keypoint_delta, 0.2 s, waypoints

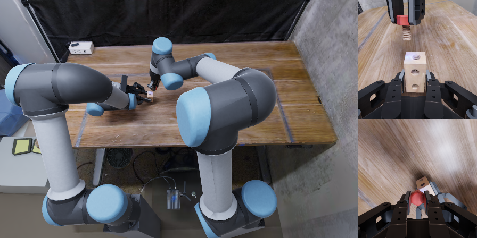R -139 813 700, -23 96 14, -48 2 -88, 21. L -188 901 702, 89 45 5, -2 15 -99, 28. Camera 947, -2 85 53, 100 3 0

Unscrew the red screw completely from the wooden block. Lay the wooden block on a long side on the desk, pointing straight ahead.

R551500471417453531435453568 L477457498464549544471547485
